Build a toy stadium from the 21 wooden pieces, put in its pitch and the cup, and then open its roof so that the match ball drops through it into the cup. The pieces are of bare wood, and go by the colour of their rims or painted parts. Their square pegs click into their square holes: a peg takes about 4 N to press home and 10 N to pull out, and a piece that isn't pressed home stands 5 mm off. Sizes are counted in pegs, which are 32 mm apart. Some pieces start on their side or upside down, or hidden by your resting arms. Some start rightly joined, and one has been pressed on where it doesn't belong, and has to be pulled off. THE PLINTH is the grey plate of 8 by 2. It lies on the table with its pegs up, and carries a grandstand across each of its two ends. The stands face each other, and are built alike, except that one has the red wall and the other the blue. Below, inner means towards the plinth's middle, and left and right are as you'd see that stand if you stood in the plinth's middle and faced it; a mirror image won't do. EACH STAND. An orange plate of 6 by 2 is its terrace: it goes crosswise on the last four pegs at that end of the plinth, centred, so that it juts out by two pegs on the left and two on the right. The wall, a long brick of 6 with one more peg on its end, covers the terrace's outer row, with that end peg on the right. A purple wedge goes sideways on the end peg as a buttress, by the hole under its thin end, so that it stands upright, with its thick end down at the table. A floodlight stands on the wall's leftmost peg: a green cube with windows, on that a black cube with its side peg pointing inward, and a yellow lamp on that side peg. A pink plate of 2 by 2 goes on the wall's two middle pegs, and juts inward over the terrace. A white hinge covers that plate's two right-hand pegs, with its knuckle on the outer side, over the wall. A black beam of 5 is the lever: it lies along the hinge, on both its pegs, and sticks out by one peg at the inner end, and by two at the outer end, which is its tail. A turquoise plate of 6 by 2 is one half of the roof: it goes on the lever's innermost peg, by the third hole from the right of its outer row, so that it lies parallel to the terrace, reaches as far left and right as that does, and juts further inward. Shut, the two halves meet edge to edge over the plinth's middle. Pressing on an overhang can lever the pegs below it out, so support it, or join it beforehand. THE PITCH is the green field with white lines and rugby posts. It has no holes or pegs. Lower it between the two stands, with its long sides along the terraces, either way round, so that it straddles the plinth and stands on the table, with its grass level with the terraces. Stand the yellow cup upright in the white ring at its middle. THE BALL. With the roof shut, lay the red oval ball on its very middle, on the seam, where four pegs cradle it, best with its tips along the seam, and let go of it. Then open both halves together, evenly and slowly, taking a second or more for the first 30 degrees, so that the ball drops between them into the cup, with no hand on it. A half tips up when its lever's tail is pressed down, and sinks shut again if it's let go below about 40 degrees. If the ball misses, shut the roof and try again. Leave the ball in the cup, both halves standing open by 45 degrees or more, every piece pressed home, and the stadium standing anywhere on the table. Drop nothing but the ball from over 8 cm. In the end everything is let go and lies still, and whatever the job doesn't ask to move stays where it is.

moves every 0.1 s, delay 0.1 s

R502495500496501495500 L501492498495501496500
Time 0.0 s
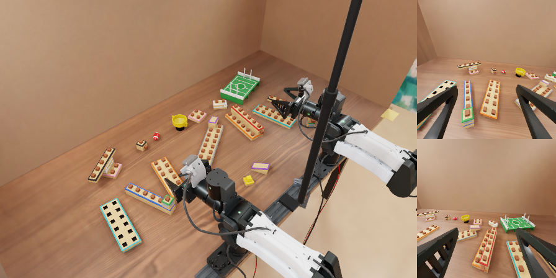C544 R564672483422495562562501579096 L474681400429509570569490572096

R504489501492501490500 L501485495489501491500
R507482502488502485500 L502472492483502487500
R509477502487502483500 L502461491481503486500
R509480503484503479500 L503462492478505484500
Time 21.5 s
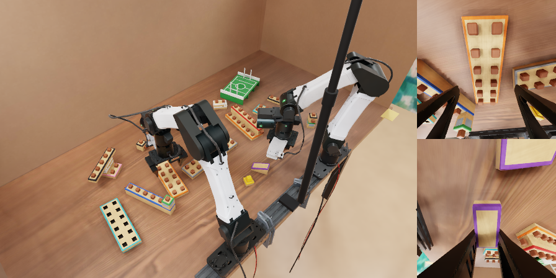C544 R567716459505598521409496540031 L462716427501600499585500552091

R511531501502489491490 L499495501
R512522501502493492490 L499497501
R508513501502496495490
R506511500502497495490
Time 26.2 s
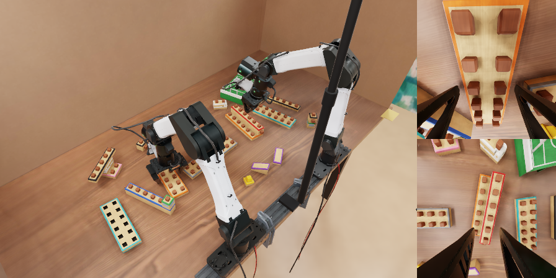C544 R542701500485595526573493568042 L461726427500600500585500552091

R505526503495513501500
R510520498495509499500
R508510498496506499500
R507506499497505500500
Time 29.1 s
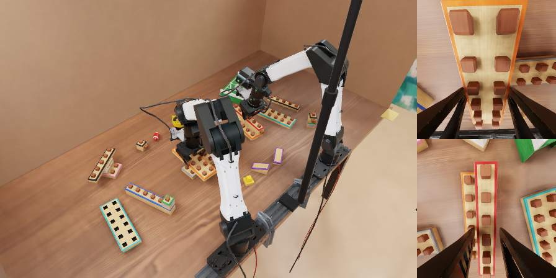C544 R542716503487596524583497556042 L485717438501600501575499567063

L497500498500495500490
L496496501501496501490
L496496501501497501490
L496496501501497501490
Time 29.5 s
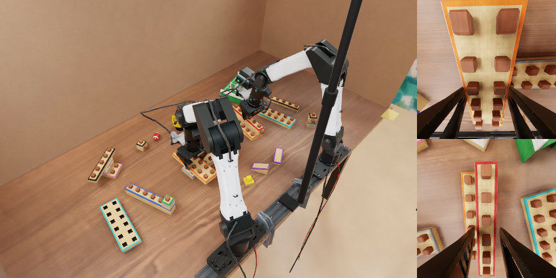C544 R542716503487596524582497557042 L485719437501600499573499568063

L496496501
L497496501
L498496502
L499496502
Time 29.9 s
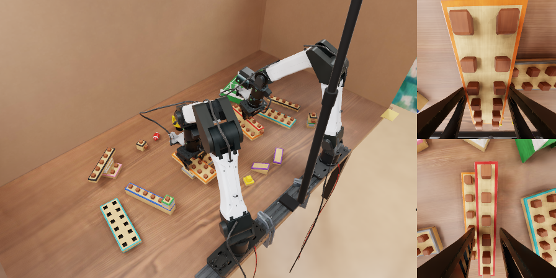C544 R542716503487596524582497557042 L485719437501600499571499570063

L499496502
L499496502
L499496502
L499496502
L499496502
L499496502
L499496502
L499497502
L499497502
L499498501
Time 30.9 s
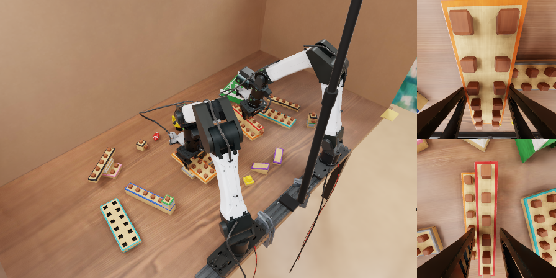C544 R542716503487596524582497557042 L485719437501600500571499570063

L499498501
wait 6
L498501499
L495502497
L496503497
L498503498
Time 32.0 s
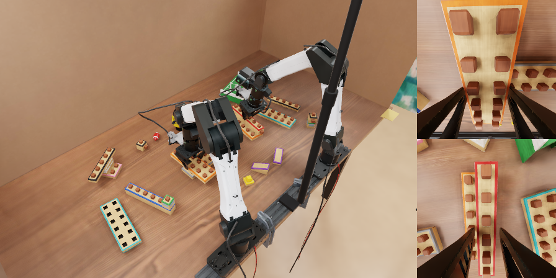C544 R542716503487596524582497557042 L484718437501600500570499571063

L501503499
L501503499
L501503499
L501503499
L501503499
L501503499
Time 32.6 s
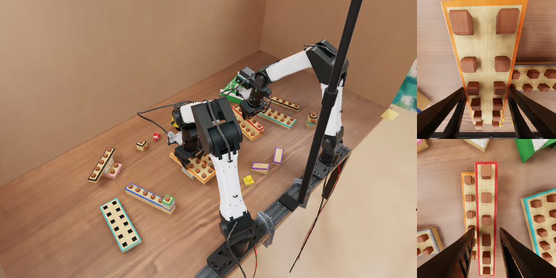C544 R542716503487596524582497557042 L483718437501600501571499571063

L502503498
L502503498
L502503498
L502503497
L502503497
L502502498
hold
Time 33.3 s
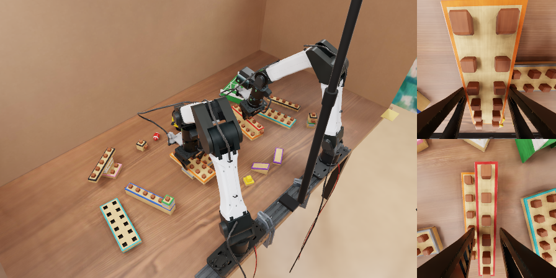C544 R542716503487596524582497557042 L483719437501600501571499570063

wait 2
L501501501
L501501502501500499490
hold
L501502501
L501504499499500499490
L501506498498500499490
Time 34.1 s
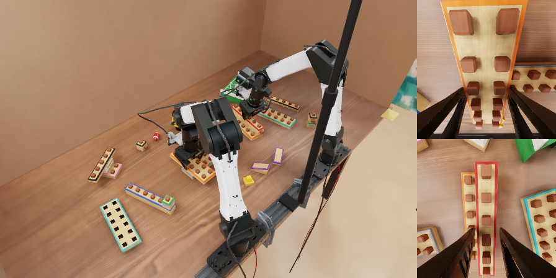C544 R542716503487596524582497557042 L483719437501600501571499570063

L501506498
L501506498
L501506498
L501506498
L501506498
L501506498
L501505499
L501504499
L501503499
L501503499
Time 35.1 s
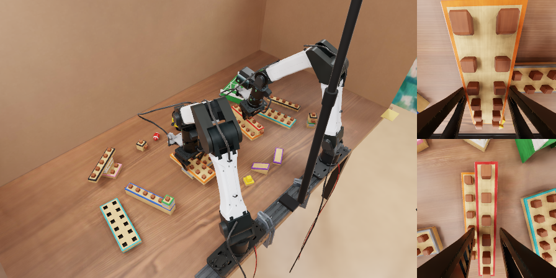C544 R542716503487596524582497557042 L483720437501600500571499570063

L501502499
L501502499
L501502499
L501502499
L500502499
L500502499
L500502500
L501502500
L504504499499500498490
L506503498499501497490
L506499500501501497490
L507499500501501497490
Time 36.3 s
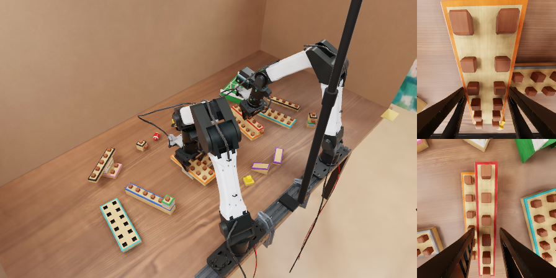C544 R542716503487596524582497557042 L484721437502600499571499570063

L508499501501501496490
L509499501501501496490
L504499500501500498490
L501499499501500499490
L500499499500500500490
L499499498
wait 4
L503510493498500500490
L506521487495500500490
L509528478492500499490
L512535471490500498490
L513539467487500497490
L515542463484500497490
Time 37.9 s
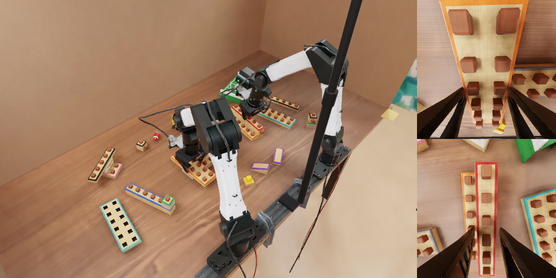C544 R542716503487596524582497557042 L484723437501600501571499570063

L515541463482500494490
L515539463480499490490
L514537465483499490490
L514537467487499491490
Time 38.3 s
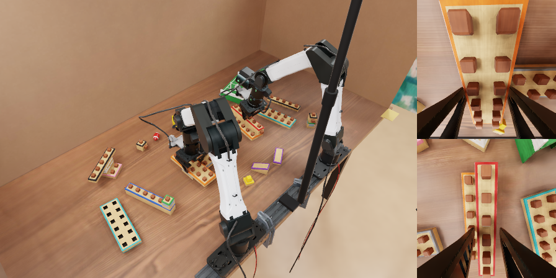C544 R542716503487596524582497557042 L484723437501600500571499570063

L511526477492500495490
L507515484495500499490
L503505492498499500490
L499493501502499502490
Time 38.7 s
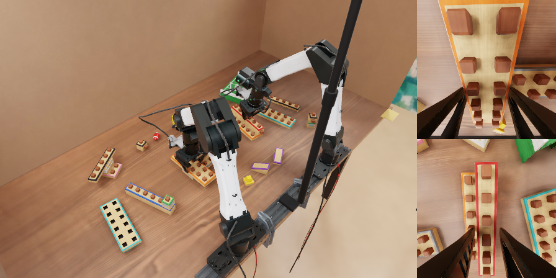C544 R542716503487596524582497557042 L484723437501600499571499570063

L500495499
L500496498
L500496498
L501496498
L501496498
L500496498
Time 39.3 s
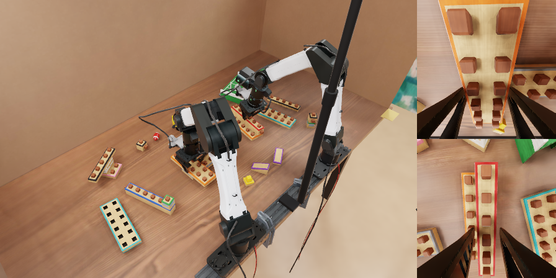C544 R542716503487596524582497557042 L484723437501600500571499570063

L500496499
L500497500
L500497500
L499496500
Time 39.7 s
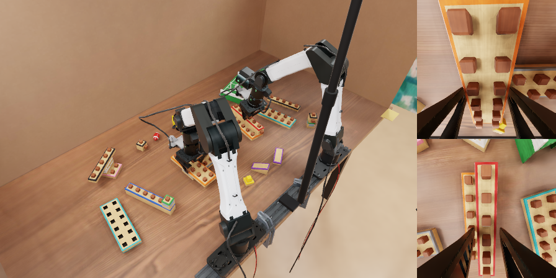C544 R542716503487596524582497557042 L484723436501600500571499570063

L499497501
L499497502
L499497502
R499506501 L499497502501500500514
R498511502 L499497502501500500507
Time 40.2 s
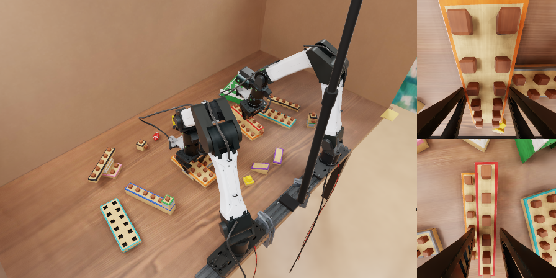C544 R542716503487596524582497557042 L484723436501600500571499571064

R499515502 L499497502
R501515501 L499497503
R503511499 L499480504502501501500
R504508498 L498464505503500501500
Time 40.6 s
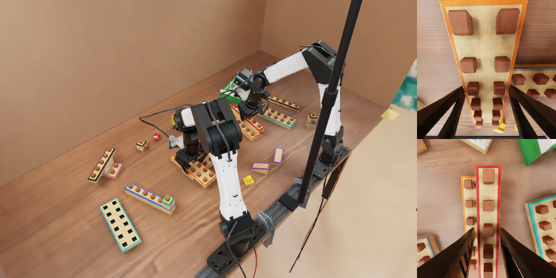C544 R540719505486596525582498557042 L484722435501600499571500571070

R505505497 L507451507501507501500
R505505497 L516446511499514500500
R505505497 L534468505491525496475
R505505497 L545490499486534494475
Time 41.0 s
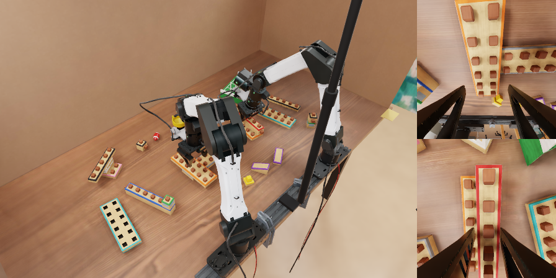C544 R540719505486596525582498557042 L489708433504600493575502566063

R505505497 L548504491482539492488
R505505497 L547512487481540491500
R504504498 L540519480480537491500
R503503499 L535523474481534491500
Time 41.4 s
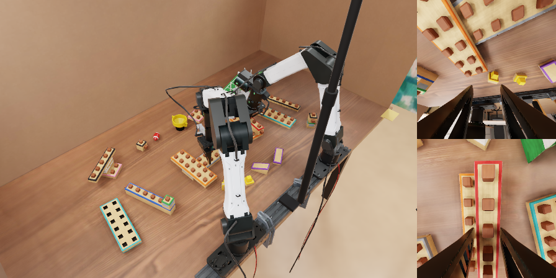C544 R540720504486596524582498557042 L507706428507596471594503533045

R501502500 L522527477487525494500
L511530480492516496500
L502523490496509498500
L499514495497506499500
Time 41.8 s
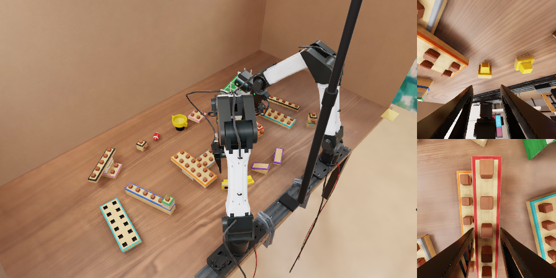C544 R541721504487596524582497557042 L515711421504591460600500510045

L499509498498504500500
L498509499498503500500
L498508499498503500500
L498508500498503500500
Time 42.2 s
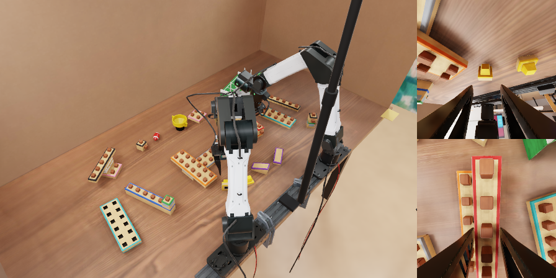C544 R541721504487596524582497557042 L515713421504591460600499508045

L499507499498502500500
L499506499
L499504499
L500502500
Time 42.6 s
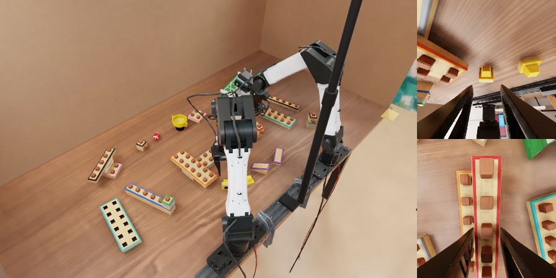C544 R541721504487596524582497557042 L514714421503591459600500506045

hold
hold
hold
hold
R500499500500500500477 L500508496500501500500
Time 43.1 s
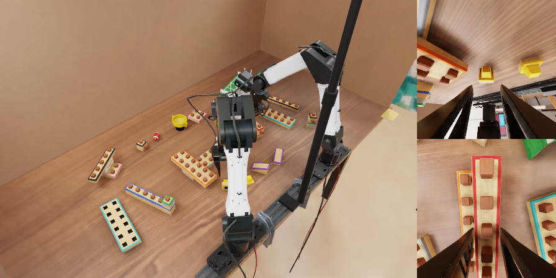C544 R541721504487596524582497557042 L514714420503591458600500506045

R500499500500500500477 L500517492500502500500
R500499500500500500489 L500522488
R500499500500500500489 L500522487498502500500
R497488503502500502489 L500519488
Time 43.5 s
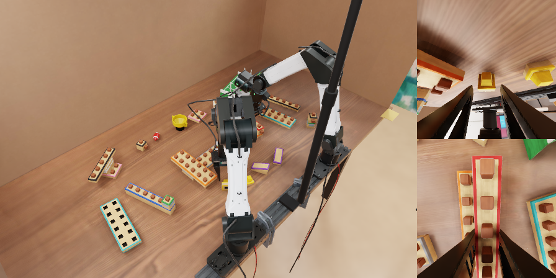C544 R541721504487596523582497557032 L514720418502591459600500505045

R493476506503500503490 L500516489
R496475503502500502490 L500511493
R498473502501500501490 L500507495
R497476503502500502490 L500503497
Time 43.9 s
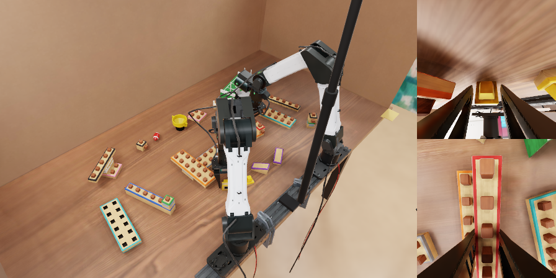C544 R542720504488597522582497557032 L514725416502591458600500504045

R494477505504500504490 L500502498
R492478506504500505490
R493478506504500505490
R493478506504500505490
R493478506504500504490
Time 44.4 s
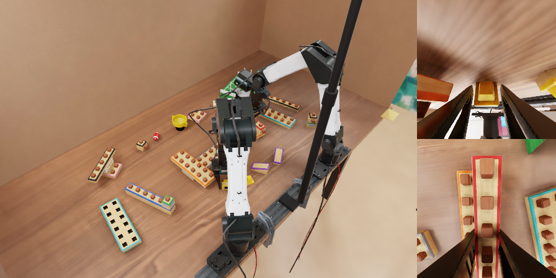C544 R542719503490597521582496557032 L514726415502590457600500504045

R493481506504500504490
R495487505503500503490
R498495501
hold
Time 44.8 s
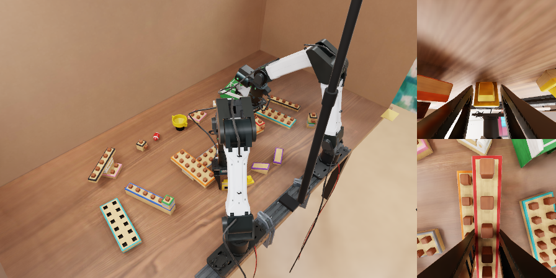C544 R541714504486596524582498557032 L514726415502590457600500504045

hold
hold
L500500500500501500473
L500500500500501500473
L500499500500500500487
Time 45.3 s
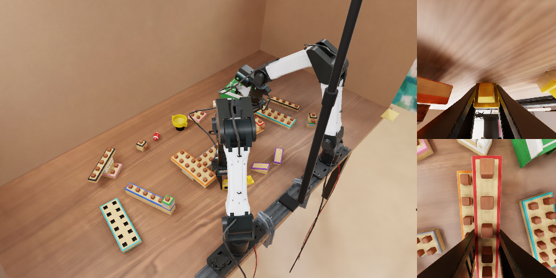C544 R541714504486596524582498557032 L514726415502591458600500503031

L500499500500500500488
L500499501500500500488
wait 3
L500480507504500500490
L499460514507499501490
L491443525516496502490
L483433538527493503490
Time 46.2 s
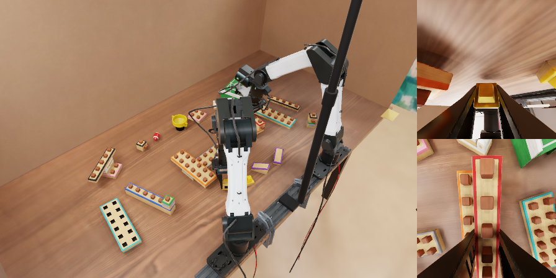C544 R541714504486596524582498557032 L514722414502590456600500503031

L471447541534489506490
L460466539537485507490
L451482540537483509490
L447489533534482509490
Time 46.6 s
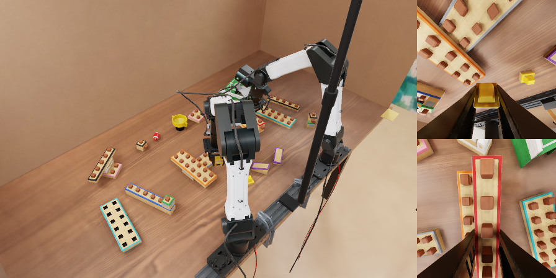C544 R541714504486596524582498557032 L507709428499599489599502512031

L442490531534481511490
L438489528534480511490
L434487521533480513490
L432487515533480513490
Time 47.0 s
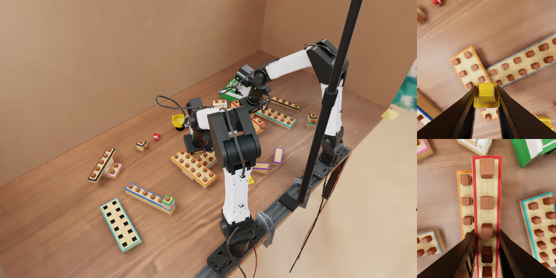C544 R541714504486596524582498557032 L484708444482592534594505534031

L433495503530480514490
L434502494528480513490
L439510479527480514490
L443520469525480513490
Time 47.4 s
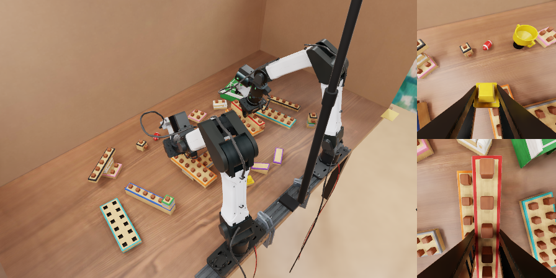C544 R541714504486596524582498557032 L460706449455564562583505555031

L465541462516484508490
L484552463510488503490
L498552475504494499490
L501545485501497497490
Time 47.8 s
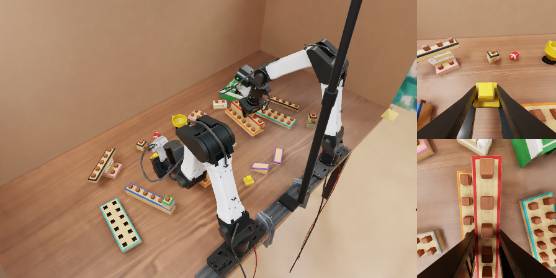C544 R541714504486596524582498557032 L447717440437542565572502569031

L498525496
L496510500
L494499502504499500490
L493499503504499500490
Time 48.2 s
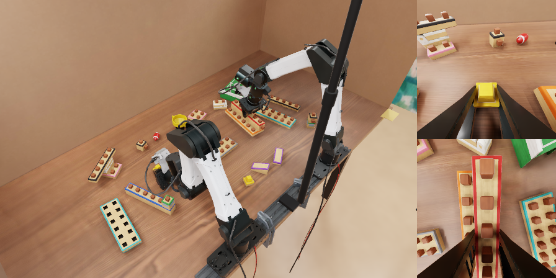C544 R541714504486596524582498557032 L448726438437544564572502570031

L497501502503499499490
L500502500501500498490
L501502500
L500502500
